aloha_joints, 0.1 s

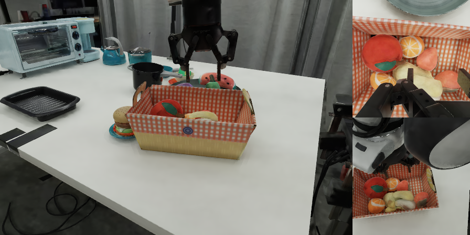R joints -10 15 14 -131 -11 142 -95, 518 32 151, -6 -6 -100, -95 -30 7, 64. Camera 374 513 316, 35 -81 -47, -92 -40 -1
[-0.172, 0.261, 0.248, -2.281, -0.185, 2.474, -1.651, 0.73]

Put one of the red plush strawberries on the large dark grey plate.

[-0.198, 0.261, 0.268, -2.314, -0.148, 2.511, -1.755, 0.73]
